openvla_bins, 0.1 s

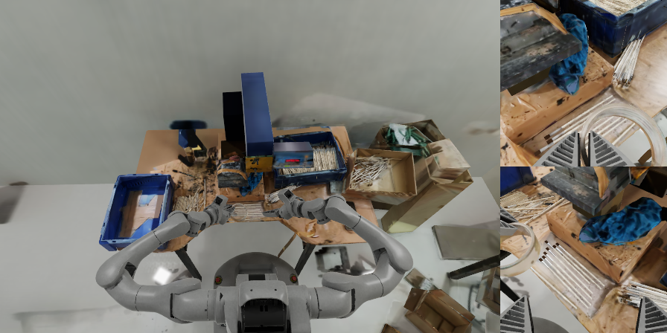R 109 192 1370, -47 7 88, 69 -59 42, 109. L -92 207 1405, 38 -5 92, 83 46 -32, 9. Camera 1445, 0 -56 -83

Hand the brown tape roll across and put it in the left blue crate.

137 129 128 127 130 132 234 115 129 127 127 125 124 14
